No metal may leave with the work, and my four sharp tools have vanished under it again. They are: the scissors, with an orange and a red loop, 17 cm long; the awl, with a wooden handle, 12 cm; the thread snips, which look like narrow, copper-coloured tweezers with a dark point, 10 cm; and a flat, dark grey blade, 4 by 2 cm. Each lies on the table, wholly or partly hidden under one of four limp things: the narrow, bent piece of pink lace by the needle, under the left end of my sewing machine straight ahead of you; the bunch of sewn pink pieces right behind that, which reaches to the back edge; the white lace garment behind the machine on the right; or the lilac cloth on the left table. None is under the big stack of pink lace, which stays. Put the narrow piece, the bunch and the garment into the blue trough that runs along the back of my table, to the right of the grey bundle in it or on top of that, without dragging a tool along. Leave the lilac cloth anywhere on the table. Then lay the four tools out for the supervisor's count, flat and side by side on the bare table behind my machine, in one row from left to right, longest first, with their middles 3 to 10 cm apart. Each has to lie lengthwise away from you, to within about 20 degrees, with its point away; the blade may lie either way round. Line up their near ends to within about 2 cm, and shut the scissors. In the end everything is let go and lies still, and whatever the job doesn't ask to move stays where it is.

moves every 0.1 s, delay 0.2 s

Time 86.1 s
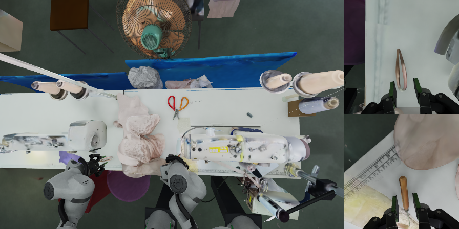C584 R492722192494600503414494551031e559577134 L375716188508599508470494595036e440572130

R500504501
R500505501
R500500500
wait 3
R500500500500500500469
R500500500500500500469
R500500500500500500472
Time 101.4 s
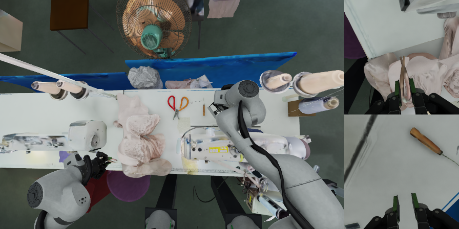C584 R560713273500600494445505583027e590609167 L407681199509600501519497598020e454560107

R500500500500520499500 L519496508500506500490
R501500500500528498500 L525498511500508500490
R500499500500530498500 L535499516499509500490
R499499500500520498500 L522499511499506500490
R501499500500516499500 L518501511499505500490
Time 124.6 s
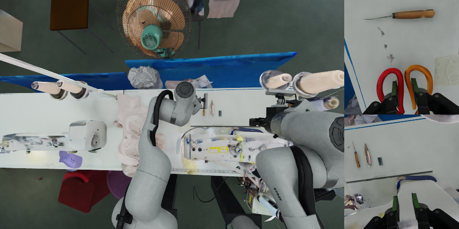C584 R583656250501600508600499500028e588566127 L504715275500600495500495400029e471613168

R518466503 L501497500500535498490
R511478499 L499497501500520499490
R509483500 L498497501500520499490
R512479502500501500500 L501497500500531499490
R519466501 L500497500500535498490
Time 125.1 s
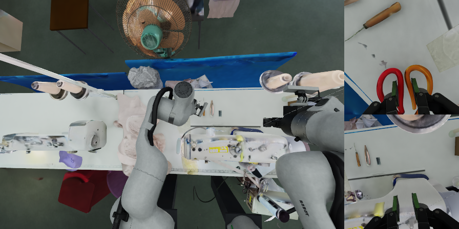C584 R588646251500600509600500501028e589565125 L504715275500600495451495413029e468614169

R511478499 L498497501500520499490
R501496500 L500497501500524499490
R498506502 L501497500500540499490
R500501502 L509498494495532497490
L515499489490518498490
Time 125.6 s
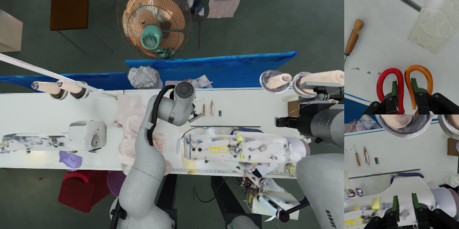C584 R593638251500600509600500500028e590565125 L505715275499600495410497457029e468617169

L522501487489516499490
L522501490492515499490
L512499495495509498490
L504502497496509498490
L504505496496511497490
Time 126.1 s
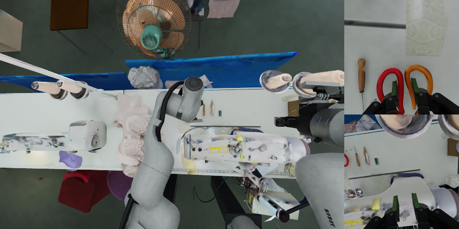C584 R593637252500600509600500500028e590565125 L513717269500598480401497484029e475627171

L509506495497510498490
L506501498498506499490
L501499500
L499502501e501505500
L500505500e499503500
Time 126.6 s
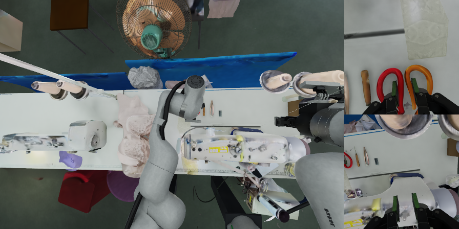C584 R593637252500600509600500500028e590565125 L515719267500597475400500497029e479635172

L501504500
L500502501
L501502501
L502500501500501500514
L501500500500501500513
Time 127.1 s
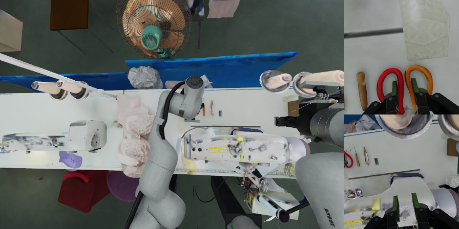C584 R593637252500600509600500500028e590565125 L515722267500597475400500497029e479637172

L501500500500500500513e500500500
L501499500501500500506
hold
Le500500500
Le504505499
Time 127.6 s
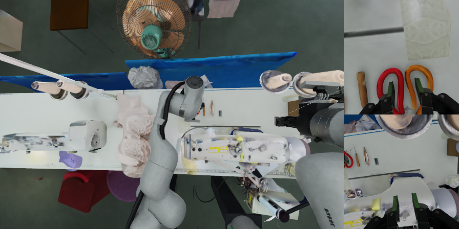C584 R593637252500600509600500500028e590565125 L515723267501597475400500498041e479638172

Le505505499
Le505504499
Le505504499
Le504504499
Le504504499
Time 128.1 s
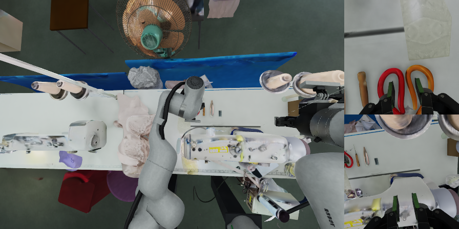C584 R593637252500600509600500500028e590565125 L516722267500597476400500498041e478637172

Le505505499
Le506505499
Le506505499
Le506505499
Le506505499
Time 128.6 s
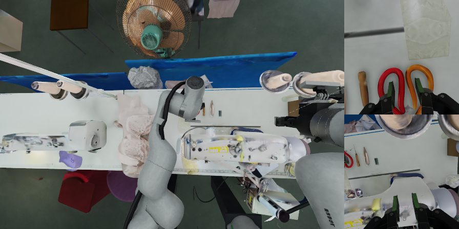C584 R593637252500600509600500500028e590565125 L515722267500597475400500498041e478636172

Le506505499
Le506505499
Le506505499
Le506505499
Le506505499
L500492501e508506498
L500483503e512508498
L496468504501499501500e502489499
L493460504502498501500e493474499
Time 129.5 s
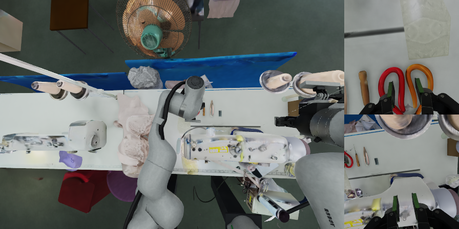C584 R593637252500600509600500500028e590565125 L516719268500597476400500498041e476633171

L486452502505496501500
L478451501507494501500
L474454499508493500500
L477454498508493500500
L491474498504496501500
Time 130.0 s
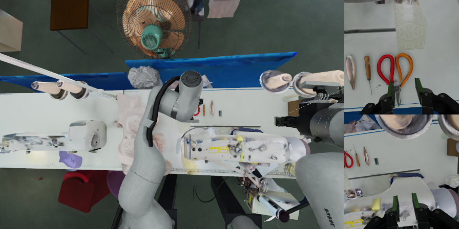C584 R593637252500600509600500500028e590565125 L506694270500599486401499489041e467616169

L499495497
L505508500
L501504502
L498496501
L499498499
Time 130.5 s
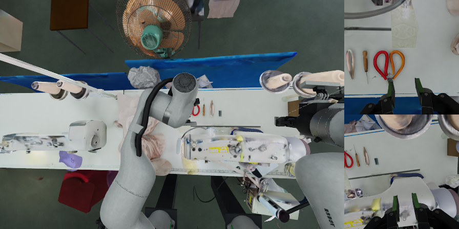C584 R593637252500600509600500500028e590565125 L505689270500599489401498486041e461607166

hold
hold
hold
hold
hold
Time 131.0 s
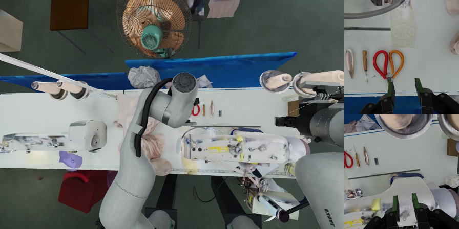C584 R593637252500600509600500500028e590565125 L504688270500599489401498486041e461606166

hold
hold
hold
hold
hold
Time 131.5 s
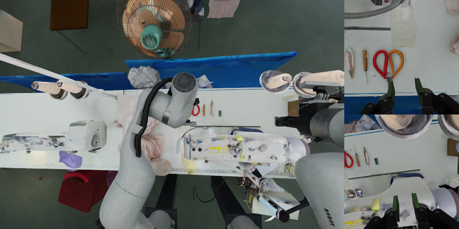C584 R593637252500600509600500500028e590565125 L504688270500599489401498486041e461606166

hold
hold
hold
hold
hold
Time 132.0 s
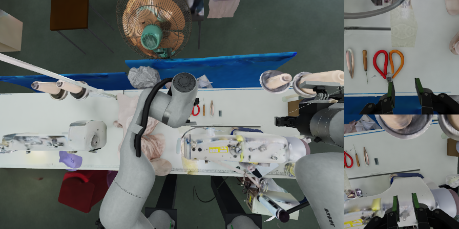C584 R593637252500600509600500500028e590565125 L504688270500599489401498486041e461606166

done
